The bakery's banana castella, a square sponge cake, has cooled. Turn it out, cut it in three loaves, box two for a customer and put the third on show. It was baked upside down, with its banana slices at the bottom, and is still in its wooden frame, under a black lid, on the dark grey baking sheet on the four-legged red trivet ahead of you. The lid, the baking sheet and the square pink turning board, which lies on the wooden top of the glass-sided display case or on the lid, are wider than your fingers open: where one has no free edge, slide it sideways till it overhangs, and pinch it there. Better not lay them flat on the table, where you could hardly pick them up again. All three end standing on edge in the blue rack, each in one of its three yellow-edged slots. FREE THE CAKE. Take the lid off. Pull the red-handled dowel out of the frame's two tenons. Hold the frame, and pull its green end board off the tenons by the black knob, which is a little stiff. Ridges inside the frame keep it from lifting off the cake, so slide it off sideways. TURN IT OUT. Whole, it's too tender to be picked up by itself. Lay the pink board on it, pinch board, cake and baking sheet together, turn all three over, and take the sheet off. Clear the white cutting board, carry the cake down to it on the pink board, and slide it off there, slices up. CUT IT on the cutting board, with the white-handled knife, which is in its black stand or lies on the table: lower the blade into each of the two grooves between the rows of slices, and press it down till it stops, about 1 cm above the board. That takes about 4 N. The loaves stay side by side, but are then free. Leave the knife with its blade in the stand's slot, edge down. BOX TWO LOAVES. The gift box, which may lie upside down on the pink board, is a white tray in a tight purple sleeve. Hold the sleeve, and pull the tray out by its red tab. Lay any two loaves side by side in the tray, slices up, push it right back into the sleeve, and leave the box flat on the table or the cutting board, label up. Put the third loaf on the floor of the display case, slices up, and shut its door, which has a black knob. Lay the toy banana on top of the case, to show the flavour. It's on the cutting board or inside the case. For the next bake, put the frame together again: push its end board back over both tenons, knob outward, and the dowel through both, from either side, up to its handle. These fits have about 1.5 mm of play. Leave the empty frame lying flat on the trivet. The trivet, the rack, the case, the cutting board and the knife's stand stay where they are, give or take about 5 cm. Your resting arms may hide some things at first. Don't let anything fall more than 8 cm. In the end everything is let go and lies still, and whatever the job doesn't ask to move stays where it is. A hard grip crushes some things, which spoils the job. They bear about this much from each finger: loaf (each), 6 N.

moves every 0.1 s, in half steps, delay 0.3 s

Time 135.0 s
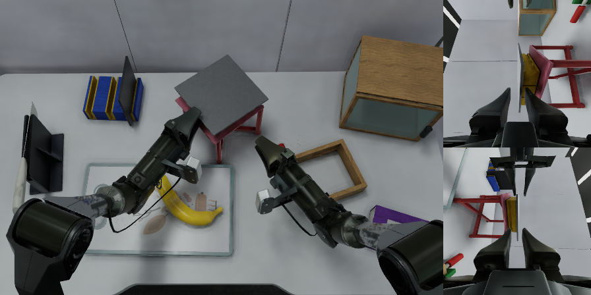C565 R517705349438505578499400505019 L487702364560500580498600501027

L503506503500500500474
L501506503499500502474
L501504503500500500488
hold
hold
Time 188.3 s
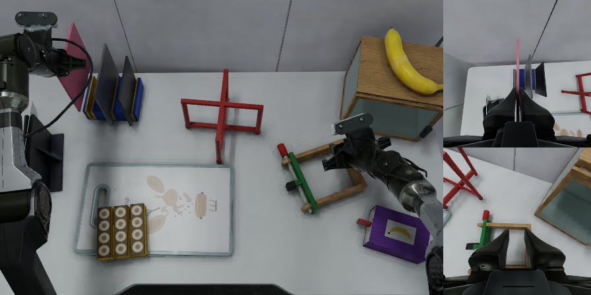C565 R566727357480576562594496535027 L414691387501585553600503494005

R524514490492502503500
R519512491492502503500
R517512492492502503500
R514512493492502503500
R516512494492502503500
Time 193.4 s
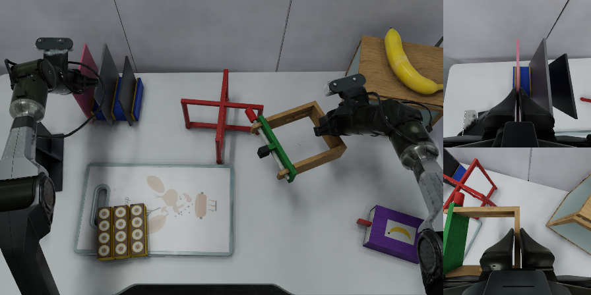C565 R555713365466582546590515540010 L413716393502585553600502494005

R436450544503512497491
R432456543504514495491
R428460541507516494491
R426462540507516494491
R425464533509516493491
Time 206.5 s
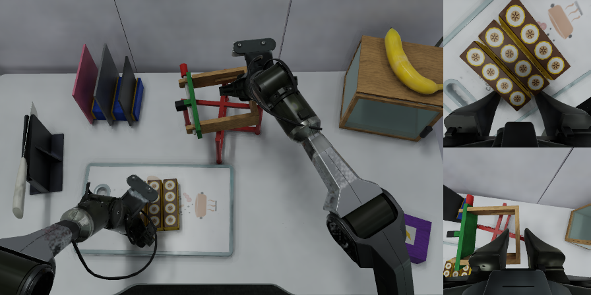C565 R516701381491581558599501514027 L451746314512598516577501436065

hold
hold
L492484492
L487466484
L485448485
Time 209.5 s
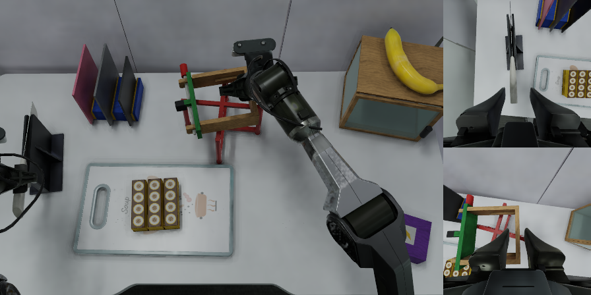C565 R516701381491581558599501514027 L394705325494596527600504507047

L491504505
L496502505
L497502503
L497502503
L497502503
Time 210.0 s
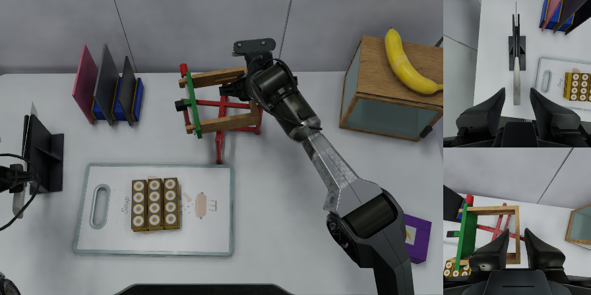C565 R516701381491581558599501514027 L392705325493596528599504510047

hold
hold
hold
hold
hold
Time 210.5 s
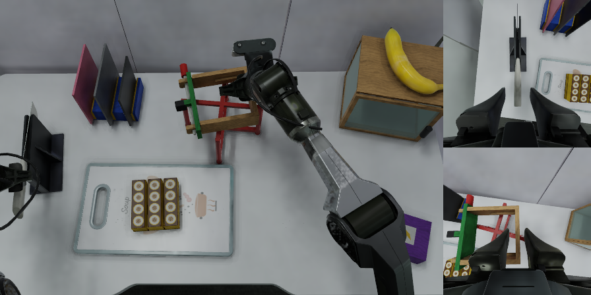C565 R516701381491581558599501514027 L391705326493595529599504510047

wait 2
R523484497 L499520506
R544470493497500503500 L497540512
R568464488495500502500 L498548514
R585466488492502503500 L498544514500500500500
R568480488493500501500 L500528511
R568494488493500501500 L502522512
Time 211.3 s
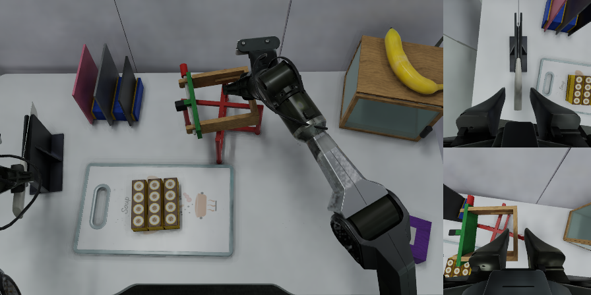C565 R519698380489581558599502515027 L391709326493596529599504511047

R573504486493500501500 L504522510
R575504486493500501500 L504522510
R582504491496500500507 L503516508
R585506490497500501507 L504506506
R585510488497500501500 L505500504
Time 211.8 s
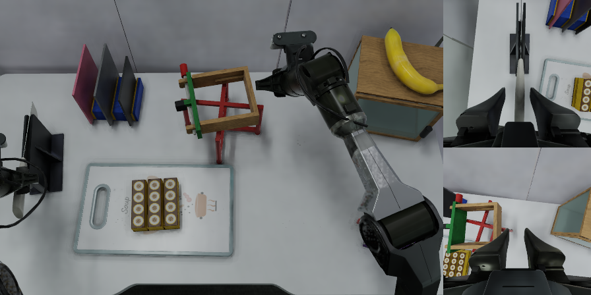C565 R532694378489583554599504514027 L390716328493596529599504513047

R585514488497502501508 L506500502
R586516487497502501508 L506500502
R584518486497502501500 L506498502
R556512491 L505498504
R554512490500502500500 L504498502500500500460
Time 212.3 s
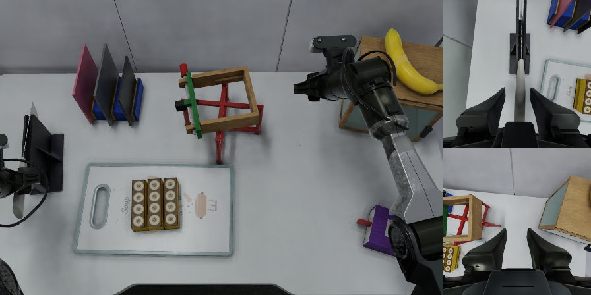C565 R552696375489586551599505512039 L390718328493596529599503513047

R563516485 L502498501500500500460
R577520483498502499500 L500498500500500500468
R557514489 L500498500500500500483
R557516487500504500500 L500498500500500500483
R564518484503504499500 L498498499500500500483
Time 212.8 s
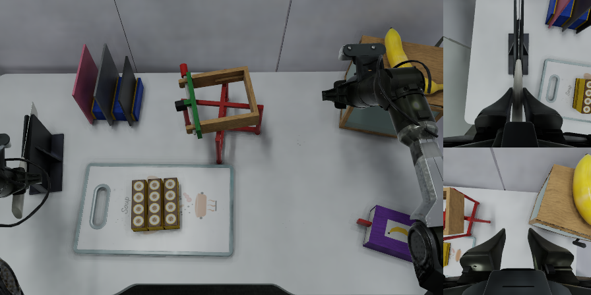C565 R566700372490587549599506510041 L391718328493596529599503512018

R576522480503506499500 L500500500
R556516487
R556516485 L500484500
R562520481504504500500 L500468500
R575524477504506500500 L500454500
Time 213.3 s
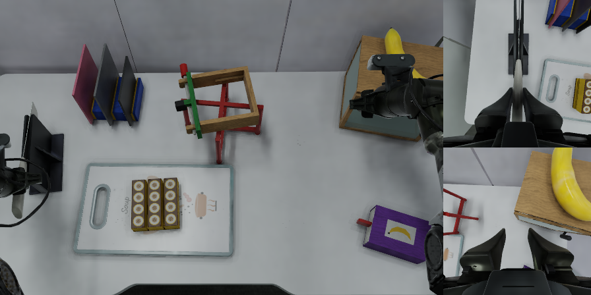C565 R580703369492587549600505506041 L391718328493596529599503512018

R555518484503506499500 L497460501
R556518485503504497500 L495456502
R564520484503506497500 L496452500
R577526478506506496500 L494442499
R555518484503506497500 L494456499
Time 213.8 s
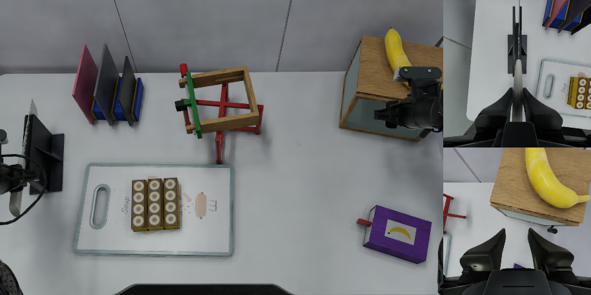C565 R592707365494587550600505503041 L391713328495596528599502511018

R556520487503506497500 L494456498
R563522485503506497500 L494454498
R570526484506506496500 L494450498
R574530484504508495500 L524460495505498504490
R573532487504508495500 L553472492506496507490
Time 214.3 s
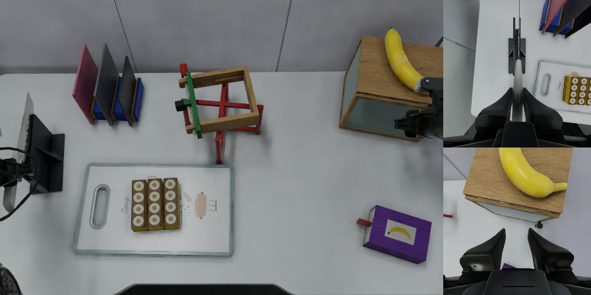C565 R605711362498586551600503500041 L392706329495596528599502511018

R551524493 L547482492504496506490
R526520496 L554492490505496504490
R508514497 L561496489507496505490
R502512496 L567496490506496507490
R501512498 L572500489508496508490
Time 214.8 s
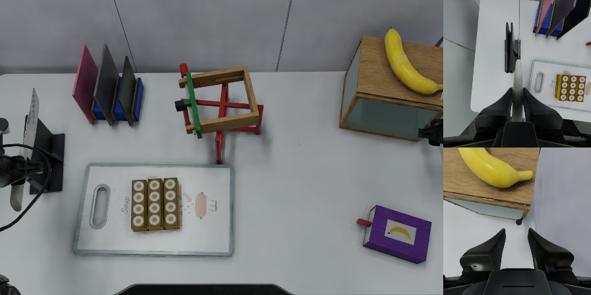C565 R618715360503584554600500495041 L399701327493596528599503511018

R501512498 L573504487508496506490
R501510498 L568506488508496506490
R501506498 L566508487509496504490
L569512486511498505490
L565512486511498505490
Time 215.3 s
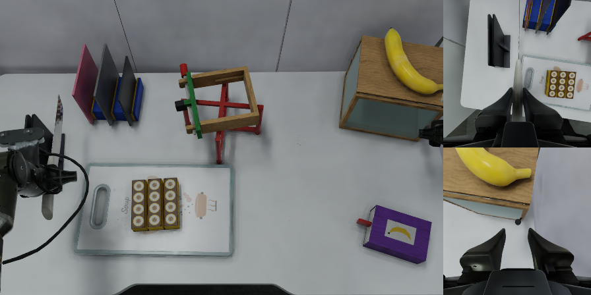C565 R619716360503584554600500495041 L415702323491595529599506512018

L565516486510498502490
L565518484511498500490
L568522483513500501490
L570526480513500499490
L568528479512500498490
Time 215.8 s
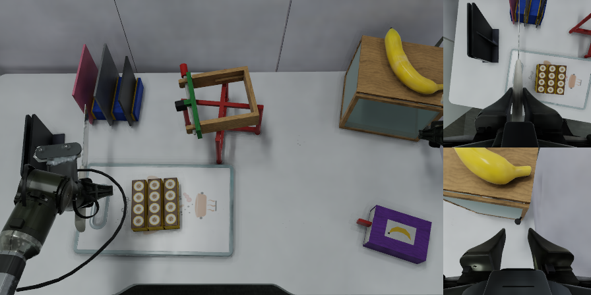C565 R619716359503584554600500495041 L430706318488594531599508512018

L568530479512502497490
L544516488510500496490
L545520486510502496490
L552526481510504496490
L562534472509504495490
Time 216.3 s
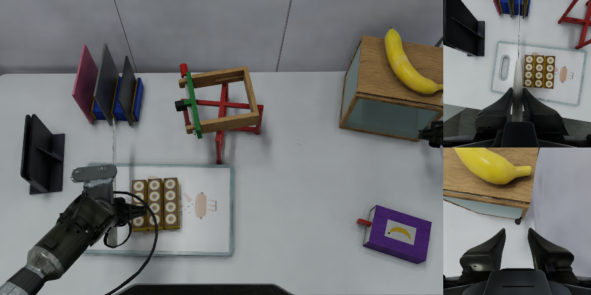C565 R619716359503584554600500495041 L444713312489593534599508511018

L542524483508502497490
L541524480508504497490
L542524479508504497490
L545526476506504496490
L539524480506504496490
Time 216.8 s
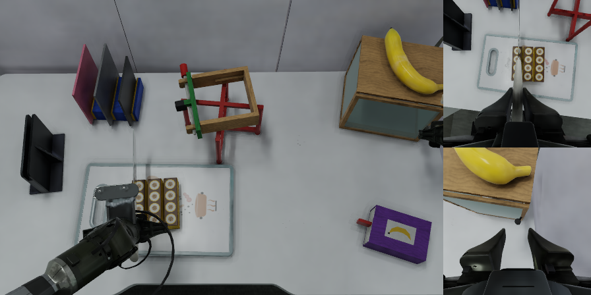C565 R619716359503584554600500495041 L454719306491592538599505509018

L524514489505502498490
L519512491505502498490
L517512492
L517512492503504499490
L516510494
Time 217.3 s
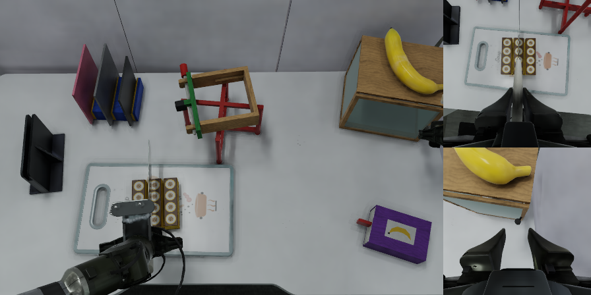C565 R619716359503584554600500495041 L461723301494591541600503508018

L514508493
L513508495504504500490
L511510494
L510510496
L507506499
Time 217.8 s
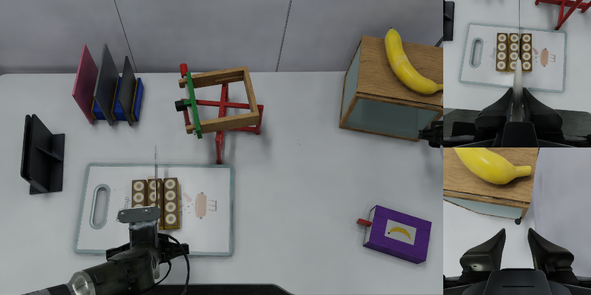C565 R619716359503584554600500495041 L464725299496591542600502507018

L504502502
hold
hold
hold
hold
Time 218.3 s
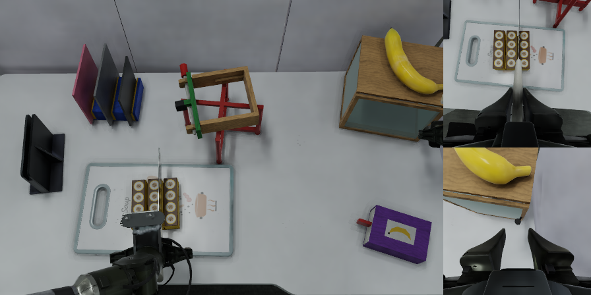C565 R619716359503584554600500495041 L466726298496590542600501506018

hold
hold
hold
hold
R502522512
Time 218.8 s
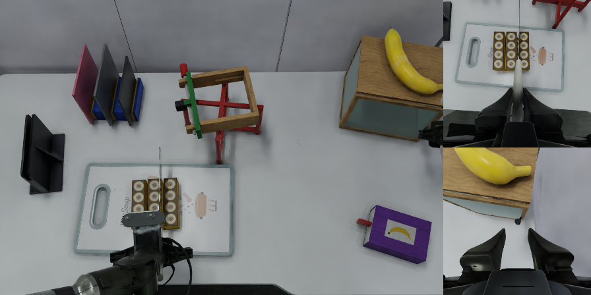C565 R619716359503584554600500495041 L466726298496590543600502505018

R502544525
R502554531
R501552533
R499540532
R499532534
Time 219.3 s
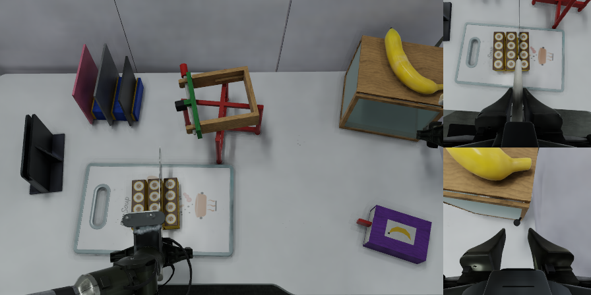C565 R619721361503585553600501494041 L466726298496590543600502505018

R497514527
R498500521
R498490514
R499488513
R499488513505498498460
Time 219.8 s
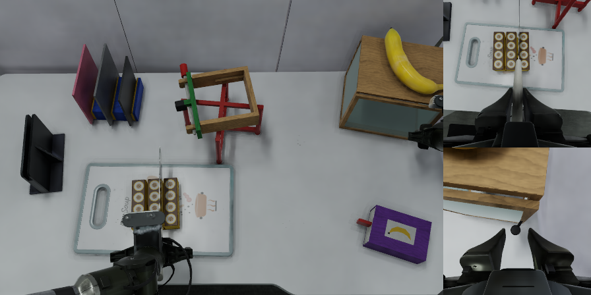C565 R620731364502585552600501493041 L466726298496590543600502505018

R499488513504498500460
R498490510503500499474
R503488508503500499485
R504492506503502499485
R504490506503500499485
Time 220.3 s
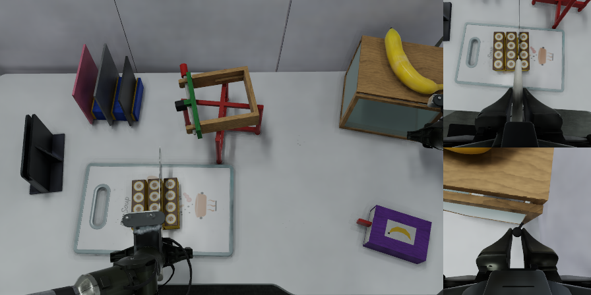C565 R619731365502585553600501495015 L466726298496590543600502505018

R504492506
R504492506
R491492481503510499490
R480494455503520499490
R465496433502528501490
R458496426502530501490
R453496432502528501490
R450496438502526501490
R451496447502524501490
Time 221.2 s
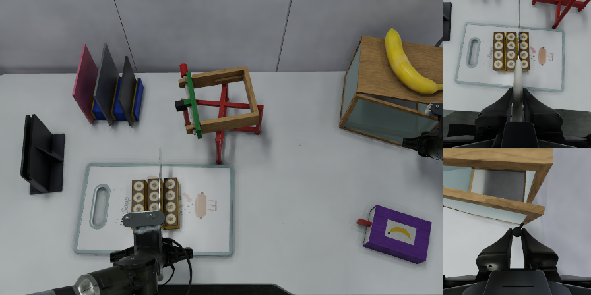C565 R616731358508585552599501484016 L466726298496590543600502505018

R450496453502522501490
R450496459502520501490
R451496462502518501490
R449496465502518501490
R446496468502518501490
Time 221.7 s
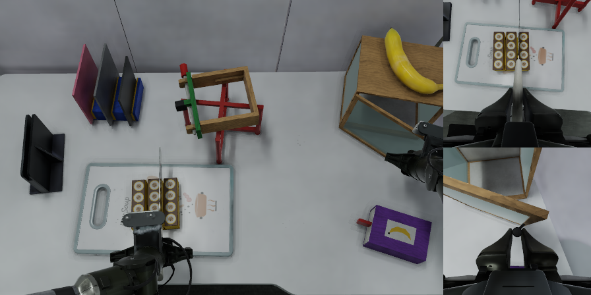C565 R607731346517585550594501466016 L466726298496590543600502505018

R441496471502520501490
R438496472503520499490
R428496476503522499490
R421496477503524499490
R413494485503524499490
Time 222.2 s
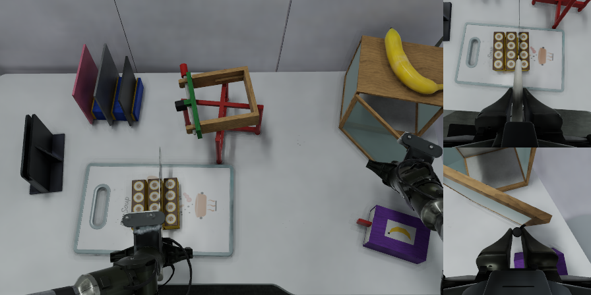C565 R599731340524585546589500454016 L466726298496590543600502505018

R411494490503524499490
R435492499503518497490
R437492506505518498490
R430492512503520497490
R443492513503518497490
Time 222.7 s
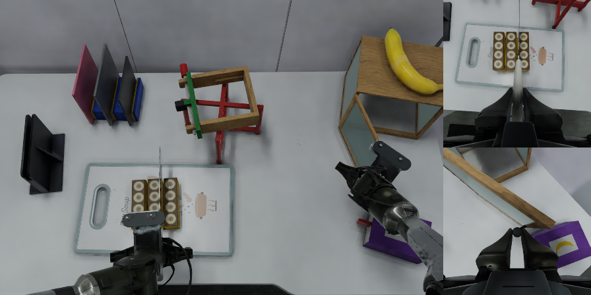C565 R582731334534585540576500435016 L466726298496590543600502505018

R439490520503518497490
R435490525503522497490
R449490524503516497490
R450490526503516497490
R449490528503522497490
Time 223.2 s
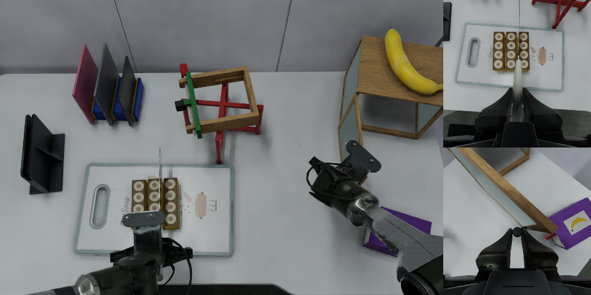C565 R568731334539585534565500424016 L466726298496590543600502505018

R466490525503518497490
R489490515503510497490
R508492508503506497515
R510492507503504497515
R511492505503504497511
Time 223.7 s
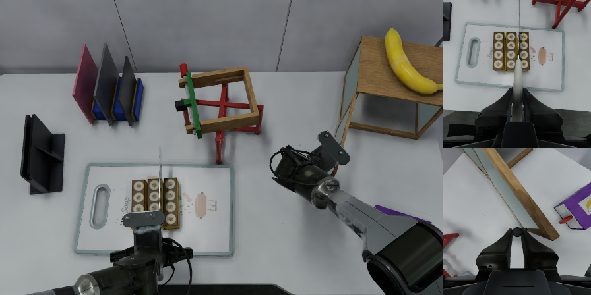C565 R555731338543585530557500418016 L466726298496590543600502505018

R514496502
R513496499
R510498496
R507498494
R506500496
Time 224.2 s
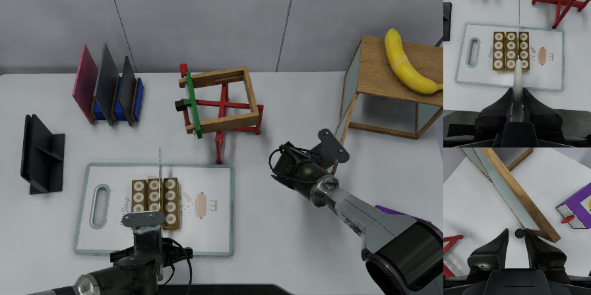C565 R555730339543585531556502417029 L466726298496590543600502505018

R494474489497500501500
R484446482496500505500
R474430478495500507500
R466426477494498508500
R473454482495498507500
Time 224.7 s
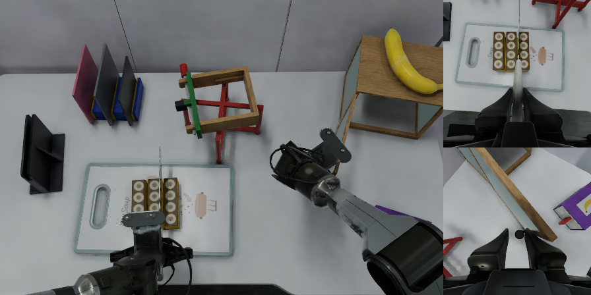C565 R556729339544584531555502417029 L466726298496590543600502505018

R481478488496496505500
R487496495
R488500497
R488500497
R488500497
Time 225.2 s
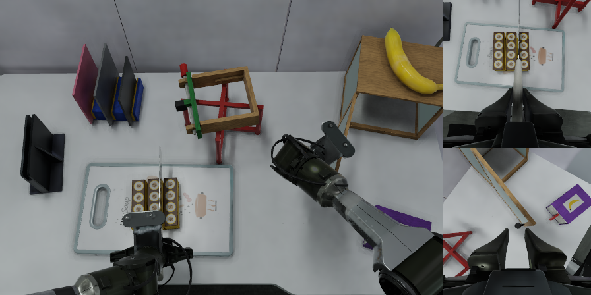C565 R554717336542586529554501416029 L466726298496590543600502505018

R490498498
R492498499
R496498500
hold
hold
